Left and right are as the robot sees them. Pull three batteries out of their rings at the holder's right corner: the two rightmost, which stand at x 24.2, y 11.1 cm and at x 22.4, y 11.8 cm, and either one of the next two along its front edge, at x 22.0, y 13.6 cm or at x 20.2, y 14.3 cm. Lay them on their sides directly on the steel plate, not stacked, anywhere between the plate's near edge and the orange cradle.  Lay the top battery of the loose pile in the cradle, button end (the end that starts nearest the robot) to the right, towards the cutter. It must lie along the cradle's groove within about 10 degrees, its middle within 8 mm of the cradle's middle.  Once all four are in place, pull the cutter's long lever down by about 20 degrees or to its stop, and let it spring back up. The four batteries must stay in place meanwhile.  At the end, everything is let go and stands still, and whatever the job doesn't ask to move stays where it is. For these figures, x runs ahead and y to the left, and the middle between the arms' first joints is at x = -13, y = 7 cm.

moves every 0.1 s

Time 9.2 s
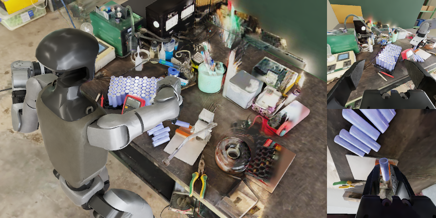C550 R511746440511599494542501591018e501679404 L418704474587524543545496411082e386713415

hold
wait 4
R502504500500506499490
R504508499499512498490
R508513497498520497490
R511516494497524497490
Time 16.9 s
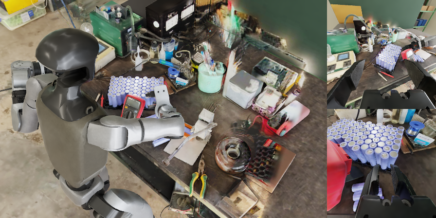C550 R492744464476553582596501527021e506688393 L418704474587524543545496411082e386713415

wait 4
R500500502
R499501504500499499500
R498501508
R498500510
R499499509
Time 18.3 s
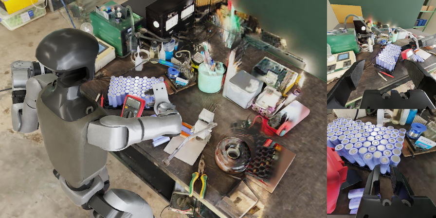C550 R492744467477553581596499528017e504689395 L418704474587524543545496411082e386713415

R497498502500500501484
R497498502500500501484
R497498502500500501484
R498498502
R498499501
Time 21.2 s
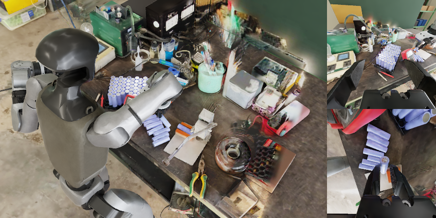C550 R498737438503599515567487573017e500658403 L418704474587524543545496411082e386713415

R533508462470490472490
R538513464471490472490
R544518466471490471490
R546521473477492475490
R546520478482494478490
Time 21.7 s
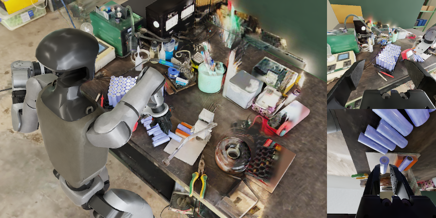C550 R506746426535592480547501588017e490665414 L418704474587524543545496411082e386713415

R538509487490498484490e502525500
R528500493496500489490e506513497
R522493498500501492490
R517495498500501494490
R516496496499502494490
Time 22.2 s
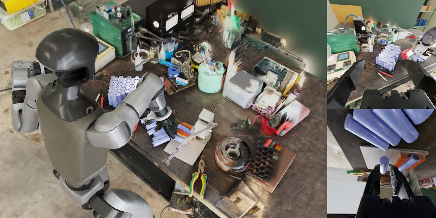C550 R511748425542588476545503589017e490671414 L418704474587524543545496411082e386713415

R516496495499502494490
R513497496500501495490
R508498497
R504499498
hold
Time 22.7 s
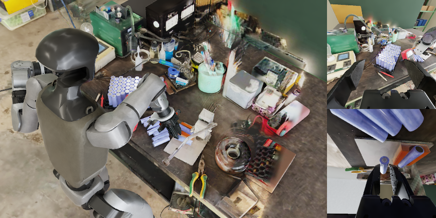C550 R514748424545586475546501589017e490671414 L418704474587524543545496411082e386713415

hold
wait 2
R501503500500501501490
R502506500
R504510501500503500490
R505511502500503500490
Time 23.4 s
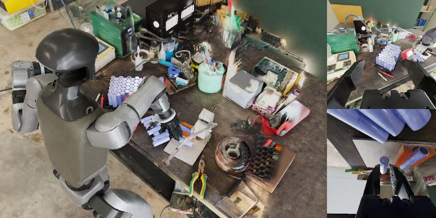C550 R515750423545585474548502587017e491673413 L418704474587524543545496411082e386713415

R504510504e504517496
R504508504501502500490e506514495
R503503505
R502499506
R499499504501500500514
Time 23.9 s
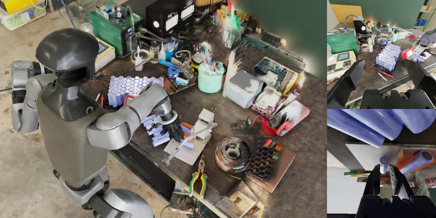C550 R516753423544585473550501586017e492678412 L418704474587524543545496411082e386713415

R499500502501500500506
R499500502
R498500502
hold
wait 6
R500493500
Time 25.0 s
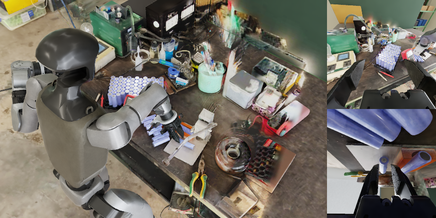C550 R516752424544586473550501586023e492677412 L418704474587524543545496411082e386713415

R500486500
R491475505507504507500
R482470510514507513500
R476476518521510519500
R472487524524510523500
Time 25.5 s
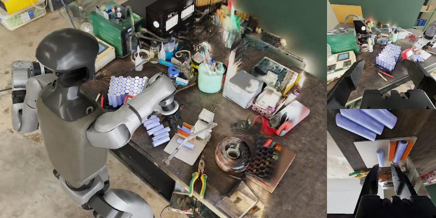C550 R513742428531594486558493581023e498666408 L418704474587524543545496411082e386713415

R476496531527511524500
R479498535528511524500
R482501537529511524500
R484500539530511524500
R486498542530511524500
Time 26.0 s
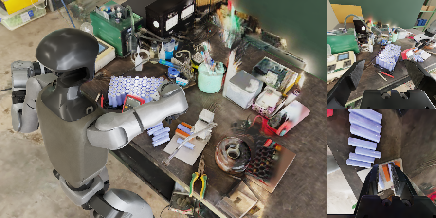C550 R507743438501599517574488566023e507667398 L418704474587524543545496411082e386713415

R486496543531511524500
R488493544531512524500
R489491543532513524500
R490490545532513523500
R491489545533513523500
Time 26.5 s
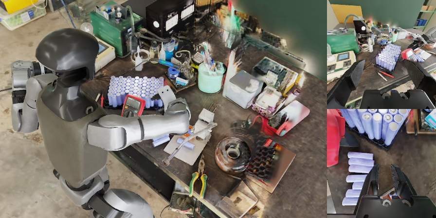C550 R500746454474577559589495545023e509681392 L418704474587524543545496411082e386713415

R489491544528511519500
R490492540523509515500
R496492527514506508500
R503492513508504504500
R505492505504503501500
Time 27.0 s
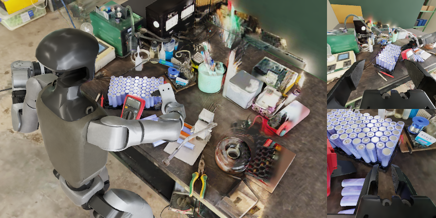C550 R497746465471558576593500536023e503692394 L418704474587524543545496411082e386713415

R500494503503501502500
R500495503502501502500
R500495503502501502500
R500497502
R500498501
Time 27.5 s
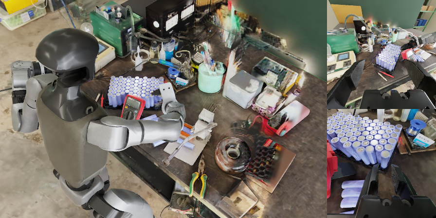C550 R497745466471556577594500535023e503692394 L418704474587524543545496411082e386713415

hold
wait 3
R499500503
R498499506
R497500509
R497499510
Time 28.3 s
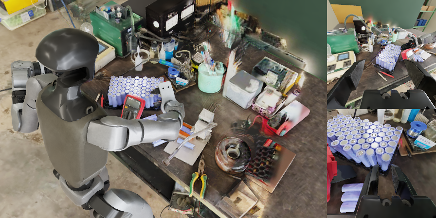C550 R496745468470555578594501535023e502692395 L418704474587524543545496411082e386713415

R498499509
R500499506
R500499504
R499499502
R499499502500500500477
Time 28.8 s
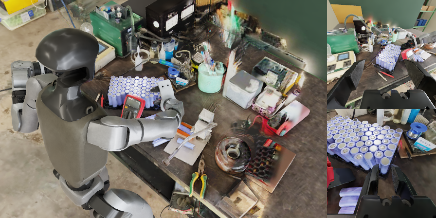C550 R496744470471555578594501535020e501692397 L418704474587524543545496411082e386713415

R499499501500499500477
R500499501500500499483
R499499501500499499483
R499500501500499500483
hold
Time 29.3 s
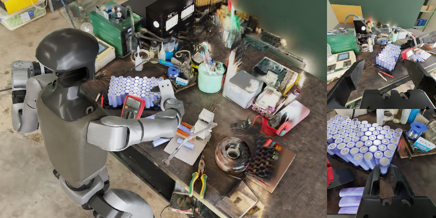C550 R496744470470556578594501535018e501692397 L418704474587524543545496411082e386713415

hold
hold
hold
R499496500
R499492500
R502482496499500499490
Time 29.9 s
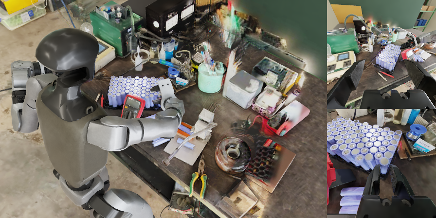C550 R496743470470556578593500536018e502690396 L418704474587524543545496411082e386713415

R505475492
R507476478494498496490
R508484466488496493490
R505495458479492487490
R499504455473490482490
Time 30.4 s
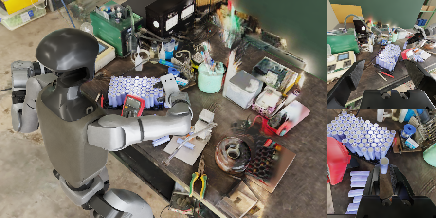C550 R501733461474566571592495539018e510678389 L418704474587524543545496411082e386713415

R497511453469489479490
R501514450468490478490
R503514450468490477490
R505512450468490476490
R506510451469490476490
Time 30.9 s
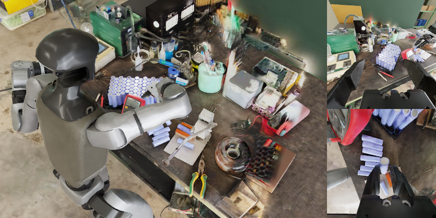C550 R499736441494596527577487562018e508664395 L418704474587524543545496411082e386713415

R507509450469491476490
R509509450469491476490
R509508451469491476490
R517514454469492475490
R525520457470492475490
